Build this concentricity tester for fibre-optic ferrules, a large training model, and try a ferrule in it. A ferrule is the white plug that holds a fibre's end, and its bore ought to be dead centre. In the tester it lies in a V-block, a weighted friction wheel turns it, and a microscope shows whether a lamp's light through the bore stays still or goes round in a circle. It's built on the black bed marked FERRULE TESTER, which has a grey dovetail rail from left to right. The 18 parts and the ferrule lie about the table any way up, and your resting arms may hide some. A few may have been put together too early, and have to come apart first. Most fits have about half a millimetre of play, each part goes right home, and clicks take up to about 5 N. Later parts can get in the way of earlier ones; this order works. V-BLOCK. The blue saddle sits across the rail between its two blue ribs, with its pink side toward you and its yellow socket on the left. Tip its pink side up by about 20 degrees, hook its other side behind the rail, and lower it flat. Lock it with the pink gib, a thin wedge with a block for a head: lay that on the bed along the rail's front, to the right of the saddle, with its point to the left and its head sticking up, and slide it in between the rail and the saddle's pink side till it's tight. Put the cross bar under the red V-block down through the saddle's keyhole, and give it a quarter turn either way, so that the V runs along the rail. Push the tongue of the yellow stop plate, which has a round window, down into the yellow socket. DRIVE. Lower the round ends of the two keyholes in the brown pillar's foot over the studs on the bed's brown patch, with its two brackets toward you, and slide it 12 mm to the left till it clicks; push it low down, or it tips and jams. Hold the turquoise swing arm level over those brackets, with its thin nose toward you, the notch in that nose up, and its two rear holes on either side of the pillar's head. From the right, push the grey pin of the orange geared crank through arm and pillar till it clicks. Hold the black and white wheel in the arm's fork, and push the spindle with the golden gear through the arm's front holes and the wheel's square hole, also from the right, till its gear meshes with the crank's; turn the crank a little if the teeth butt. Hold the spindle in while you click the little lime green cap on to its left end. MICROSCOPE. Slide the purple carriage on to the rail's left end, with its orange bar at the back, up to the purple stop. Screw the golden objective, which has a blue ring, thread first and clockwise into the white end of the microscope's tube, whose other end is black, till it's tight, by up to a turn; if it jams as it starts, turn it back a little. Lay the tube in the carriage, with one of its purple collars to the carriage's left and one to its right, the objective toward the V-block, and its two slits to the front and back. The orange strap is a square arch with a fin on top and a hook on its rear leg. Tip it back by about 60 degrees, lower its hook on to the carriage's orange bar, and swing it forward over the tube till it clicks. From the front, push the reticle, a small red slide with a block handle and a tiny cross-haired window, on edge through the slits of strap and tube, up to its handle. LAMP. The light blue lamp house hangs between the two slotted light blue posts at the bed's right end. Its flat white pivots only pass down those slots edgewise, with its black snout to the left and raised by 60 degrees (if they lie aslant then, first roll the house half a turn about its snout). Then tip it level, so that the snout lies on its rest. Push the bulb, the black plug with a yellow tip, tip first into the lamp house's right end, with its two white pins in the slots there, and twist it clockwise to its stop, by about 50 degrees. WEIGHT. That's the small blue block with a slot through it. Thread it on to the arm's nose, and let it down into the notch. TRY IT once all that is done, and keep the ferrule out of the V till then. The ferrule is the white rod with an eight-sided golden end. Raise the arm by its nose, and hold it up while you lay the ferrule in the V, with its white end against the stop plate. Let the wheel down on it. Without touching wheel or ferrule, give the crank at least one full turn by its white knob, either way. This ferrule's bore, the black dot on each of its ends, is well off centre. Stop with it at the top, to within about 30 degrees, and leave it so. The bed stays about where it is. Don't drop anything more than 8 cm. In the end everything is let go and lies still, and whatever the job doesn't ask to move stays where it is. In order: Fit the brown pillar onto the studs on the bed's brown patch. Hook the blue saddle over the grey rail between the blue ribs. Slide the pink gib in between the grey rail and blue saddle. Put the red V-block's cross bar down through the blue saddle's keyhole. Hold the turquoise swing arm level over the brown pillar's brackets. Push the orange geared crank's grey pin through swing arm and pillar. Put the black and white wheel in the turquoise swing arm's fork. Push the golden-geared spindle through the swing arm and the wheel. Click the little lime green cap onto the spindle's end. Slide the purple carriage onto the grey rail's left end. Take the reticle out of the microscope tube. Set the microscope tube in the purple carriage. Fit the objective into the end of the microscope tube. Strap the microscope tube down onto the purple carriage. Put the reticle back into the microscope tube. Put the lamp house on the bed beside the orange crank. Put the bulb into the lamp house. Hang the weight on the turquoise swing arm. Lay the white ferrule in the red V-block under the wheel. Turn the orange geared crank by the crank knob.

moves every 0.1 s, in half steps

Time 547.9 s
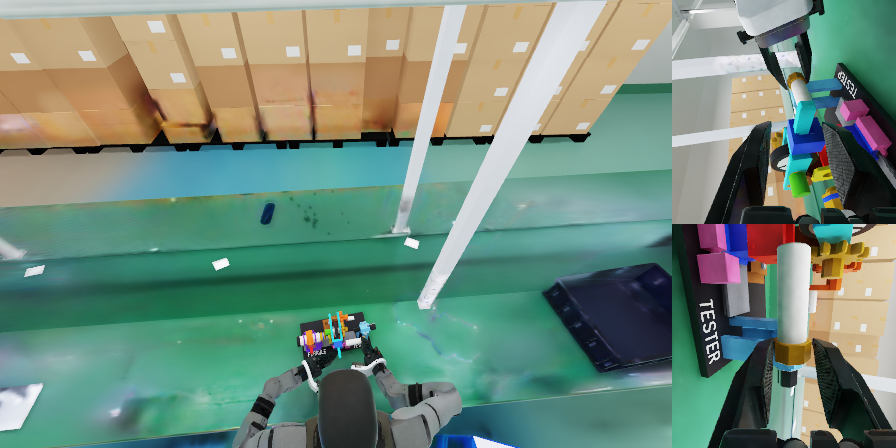C549 R523763336459527587494404527026e578727285 L502757320587515548484599500036e442739261

R496494500
R496496500
hold
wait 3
L509502505
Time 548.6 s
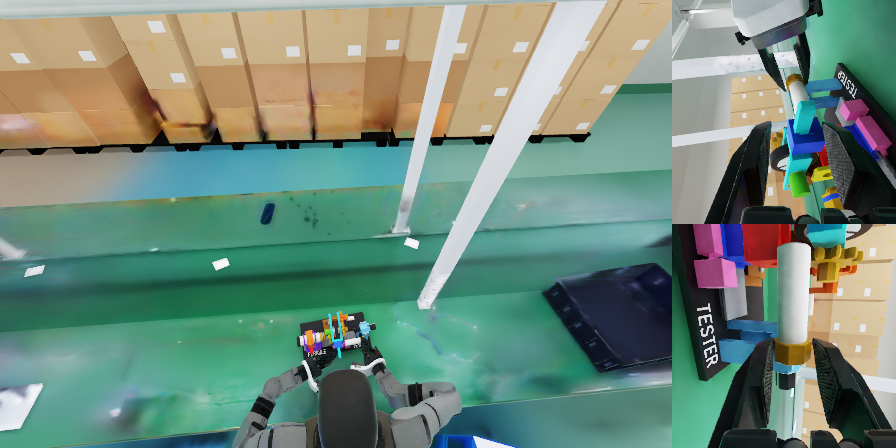C549 R522762336458526587495404527026e578728286 L502757320587514548484599500036e442739261

L518504509
L523506512
L522510514
L524510515
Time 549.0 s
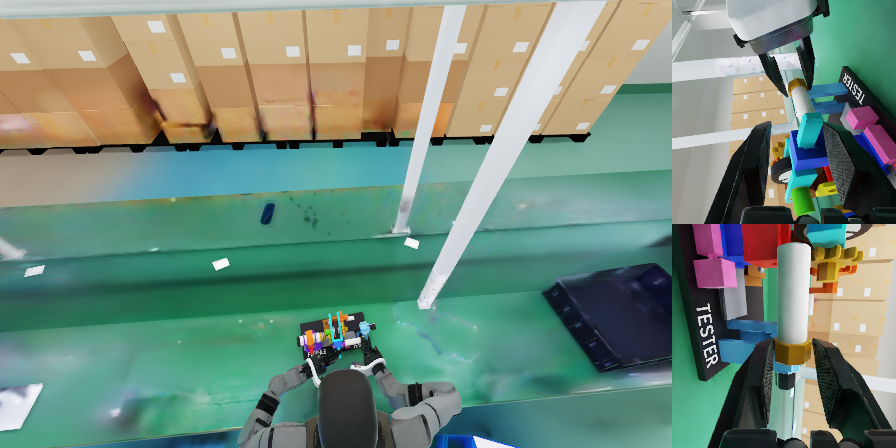C549 R522762336458526587495404527026e577728286 L506758322587514547484599500036e444741263

L524510515
L513500509495498502500
L505490503488500501500
L502472501483500498500
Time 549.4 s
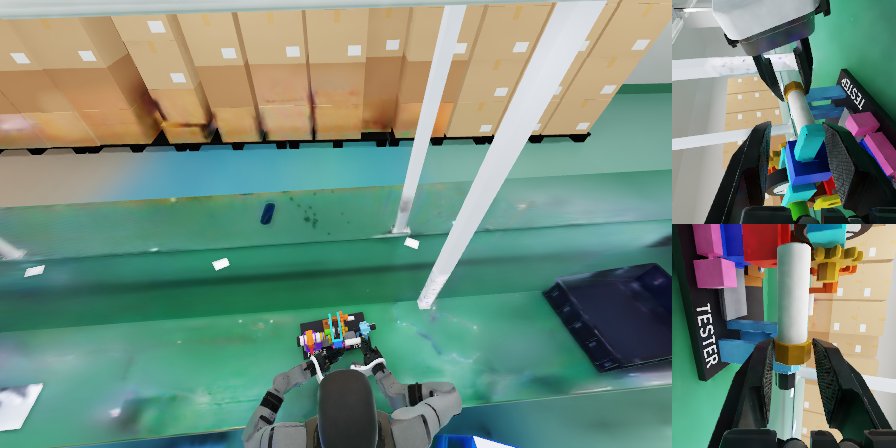C549 R522762336458526587495404527026e577728286 L508758324586517547483598496036e446742265

L501456503480500496500
L499450502478500495500
L500444504477500492500
L501448507480500491500
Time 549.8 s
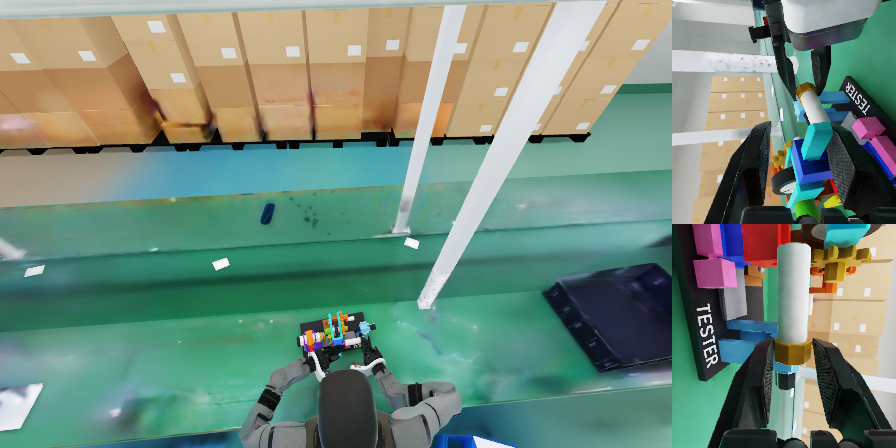C549 R522762336458526587495404527026e577728286 L509752324587523544483597482036e444740267

L499452511480500491500
L498456512481500492500
L495456513481498492500
L496456516481498492500
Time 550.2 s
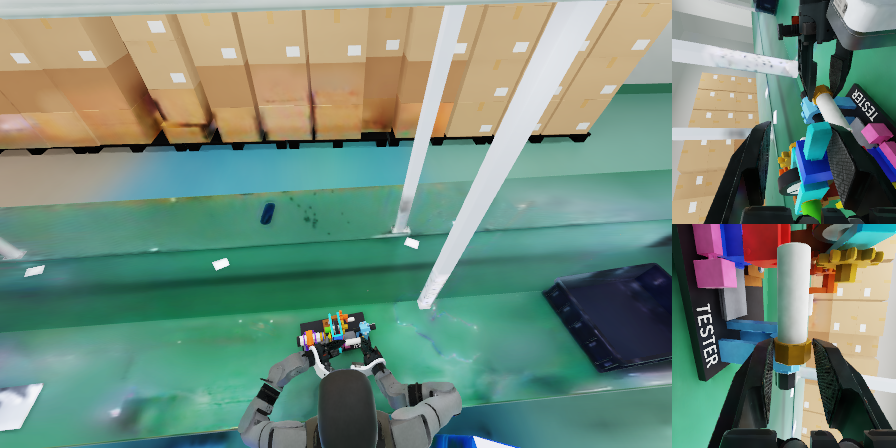C549 R522762336458526587495404527026e577728286 L509746325588526541486594471037e444738270

L496456516482498495500
L496468512488498496500
L496480507495498497500
L495488504
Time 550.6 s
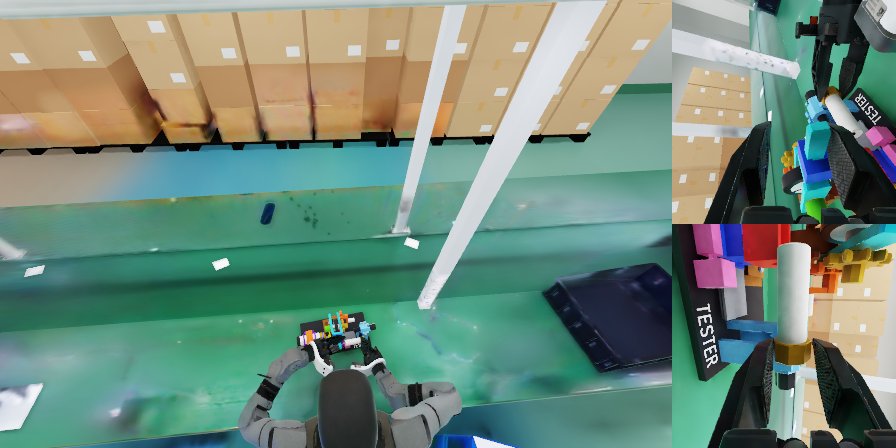C549 R522762336458526587495404527026e577728286 L508743327588528539487592463037e443737272

L495488504
L495488504
L497490505
L498492504
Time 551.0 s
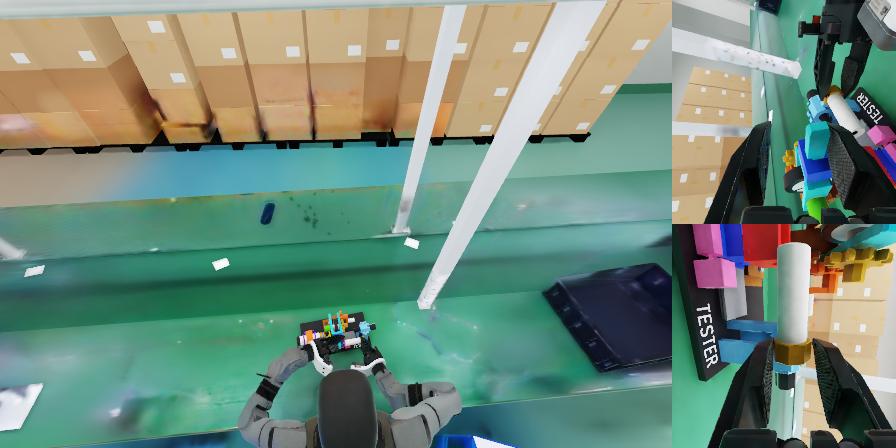C549 R522762336458526587495404527026e577728286 L508742327588527539487592464037e443737272

L499494502
L499496502
hold
hold
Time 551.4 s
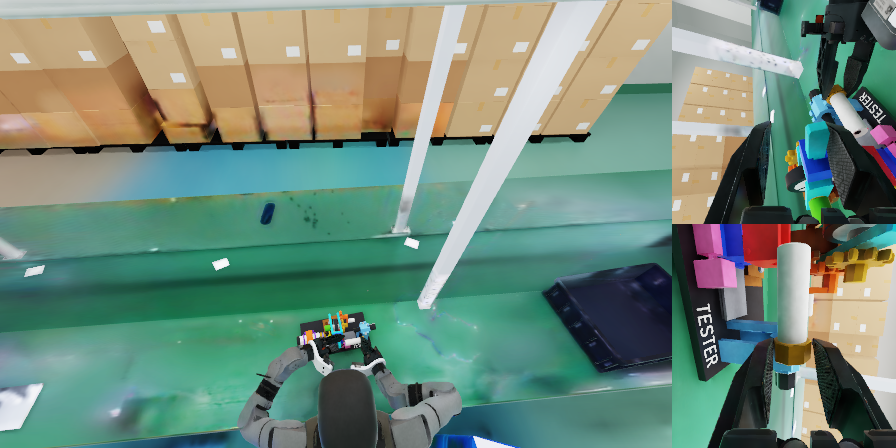C549 R522762336458526587495404527026e577728286 L508741327588527540488593464037e443737272

hold
R485502508
R469502515
R460504519
R466508520
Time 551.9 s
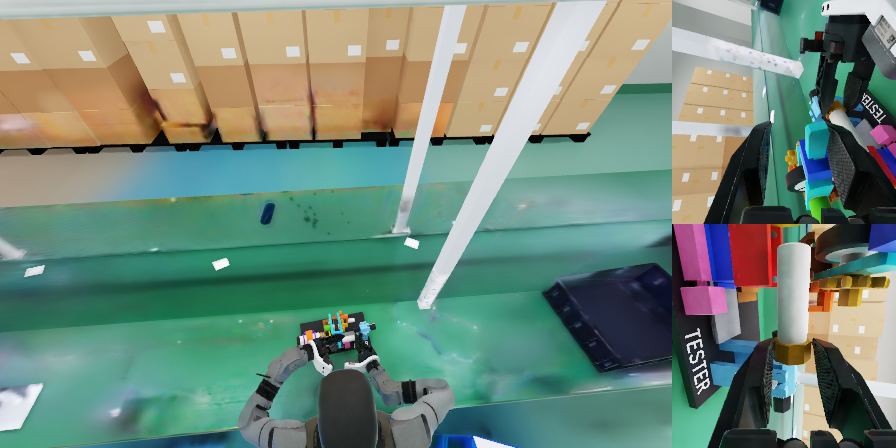C549 R516761339457525587496404526026e573730288 L508741327588527540488593464037e443737272

R479510514
R482508513
R482508513
R477506513500498500490
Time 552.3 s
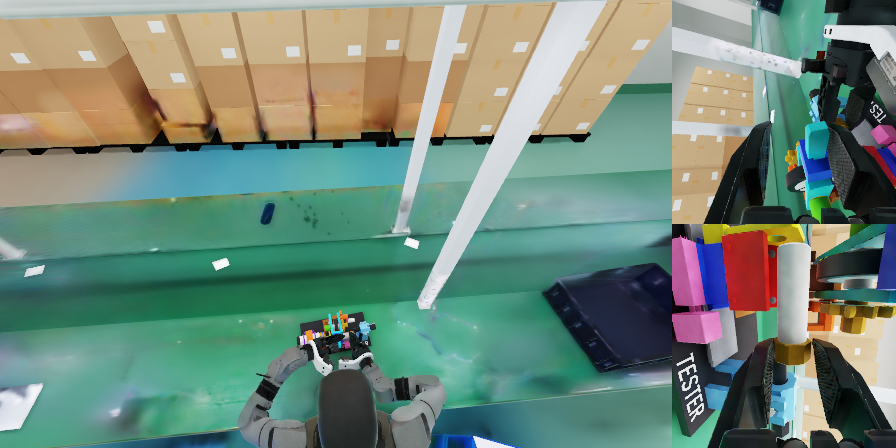C549 R512762341458525587496404526026e569732291 L508741327588527540488593464037e443737272

R488506509
R493506510
R493506512
R495506513
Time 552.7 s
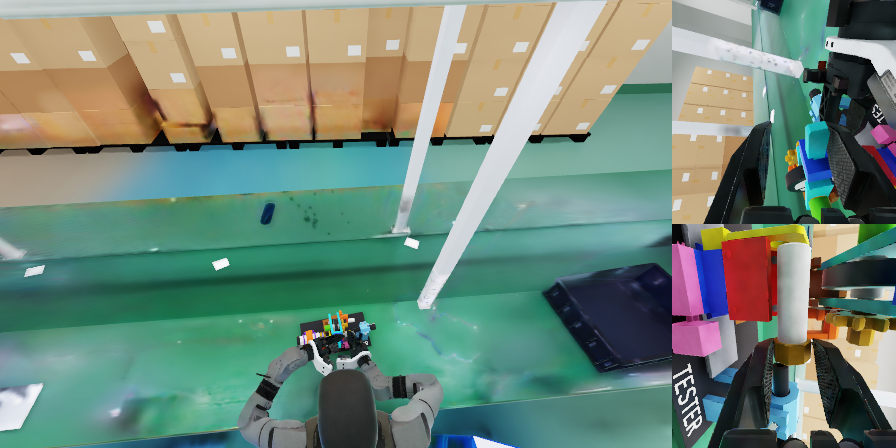C549 R510763343457525587496404526026e567733292 L508741327588527540488593464037e443737272

R494504515
R495504513
R494504515
R496504512
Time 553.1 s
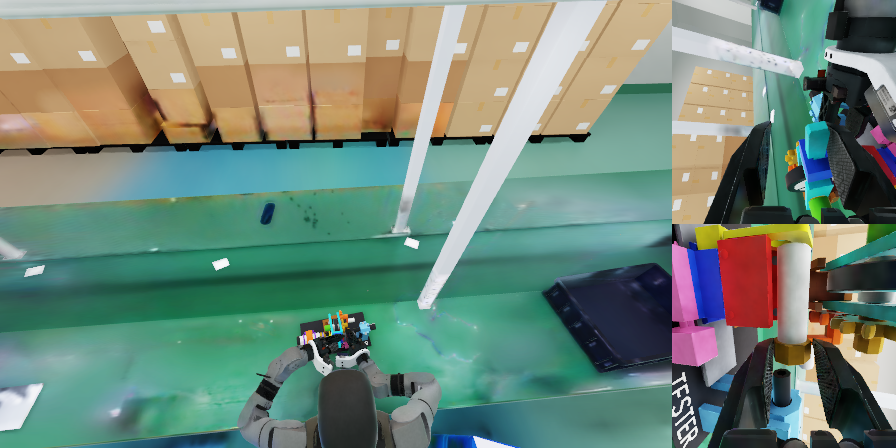C549 R509764345457525587496404526026e566733293 L508741327588527540488593464037e443737272

R498502508
R500500504
hold
hold
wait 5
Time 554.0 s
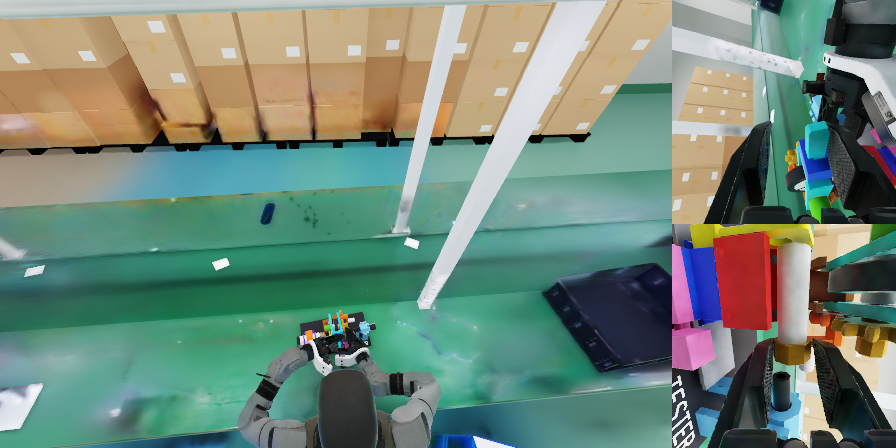C549 R509764345457526587496404526026e566733293 L508741327588527540488593464037e443737272

R500504500
R500508500
R500510500
R500512500501502498490
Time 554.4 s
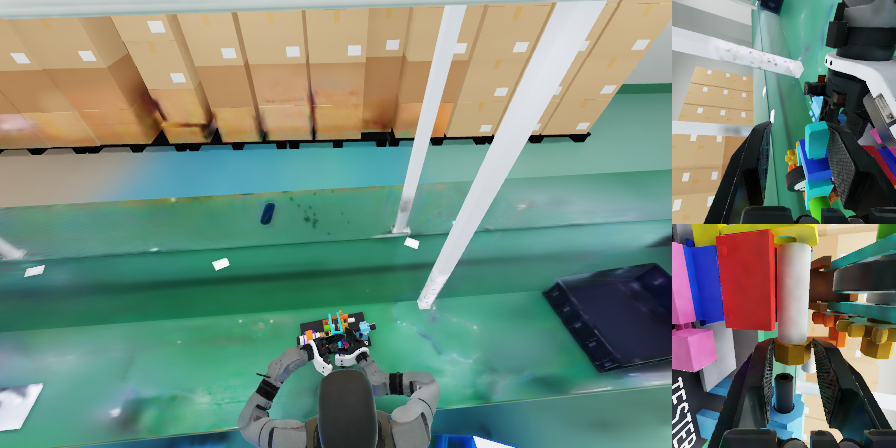C549 R509765346457526587495404526026e565733293 L508741327588527540488593464037e443737272

R496510498
R496506495
R494506494498498499490
R491504491
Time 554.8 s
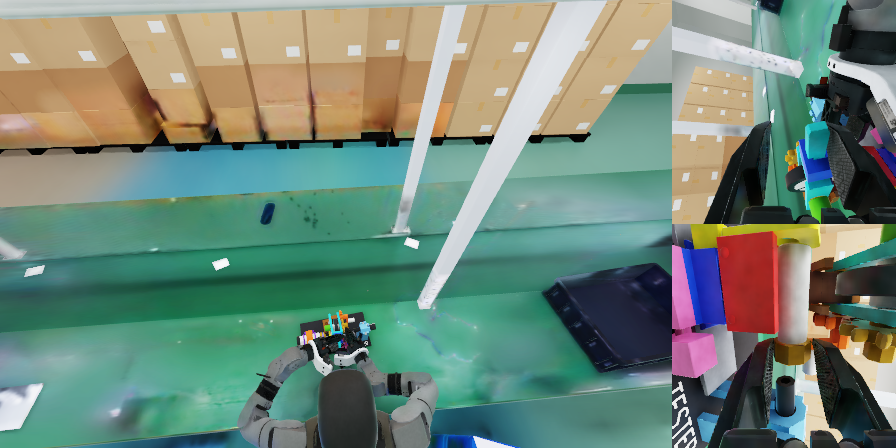C549 R508765346458525588496403525026e564734293 L508741327588527540488593464037e443737272

R493504492
R493504492
R492504494
R494504494
R494504494
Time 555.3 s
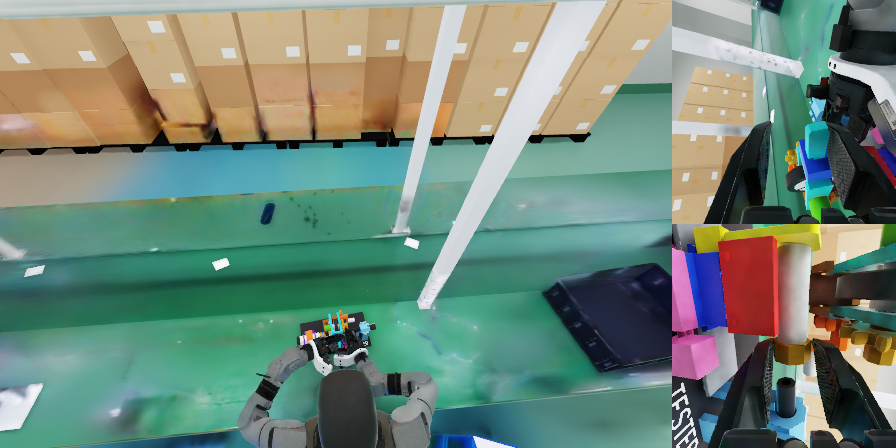C549 R508765346458525587495403526026e564734293 L508741327588527540488593464037e443737272

R495504493
R496504495
R496502495
hold
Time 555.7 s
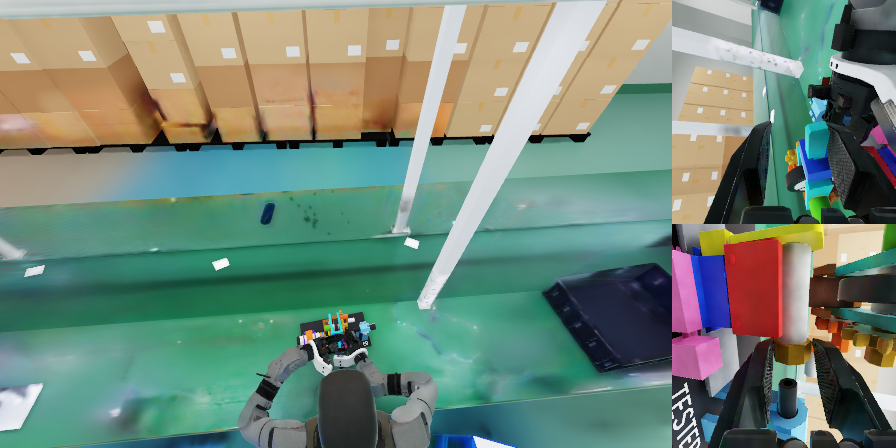C549 R508766345458526587495404526026e564734293 L508741327588527540488593464037e443737272

hold
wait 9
R500500500499500502514
R500500500499500502511
R500500500501500503509
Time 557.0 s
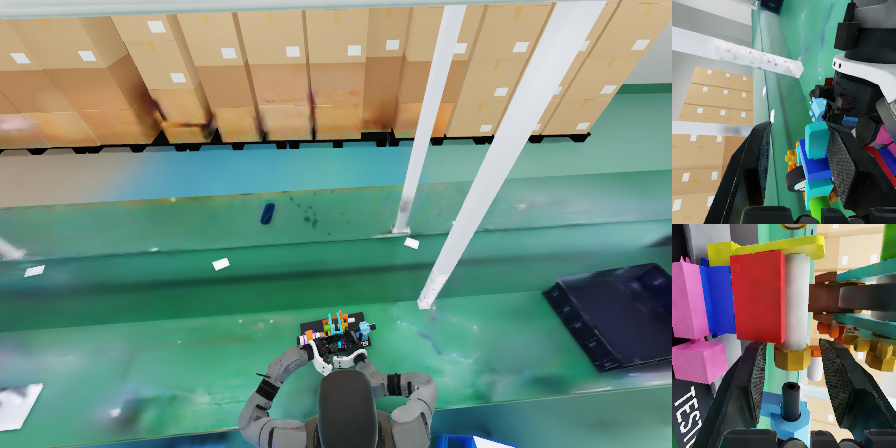C549 R507766344456526586495404527036e564734293 L508741327588527540488593464037e443737272

R504498505
R504498505
R504498505
R511494492501502498500
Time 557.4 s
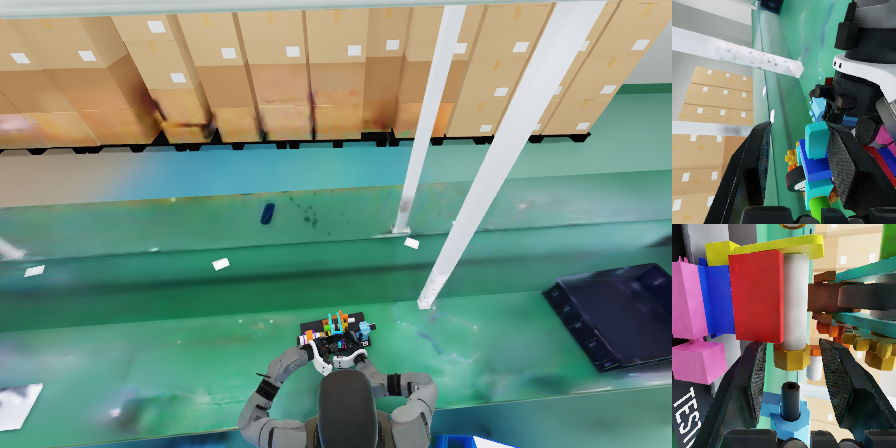C549 R507766344457526586496404527036e564734293 L508741327588527540488593464037e443737272

R516492483
R517490477
R511494483
R509496484
